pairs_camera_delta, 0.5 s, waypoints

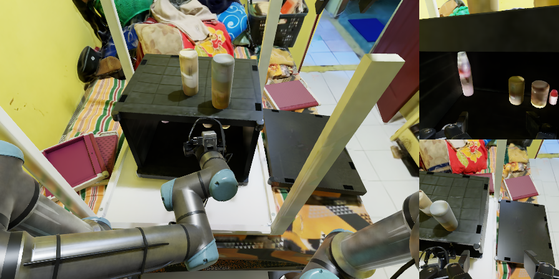R 229 -232 382, 0 20 98, 100 -2 1, 73. L -34 0 824, -23 -39 89, 97 -10 21, 77. Camera 907, 1 -62 -79

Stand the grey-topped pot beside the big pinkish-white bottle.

R: position x=+0 y=+0 z=+0 rotation rx=-0.1 ry=+0.1 rz=+0.0 | L: position x=+48 y=-11 z=-121 rotation rx=-1.4 ry=+7.8 rz=-1.7 grip=+1
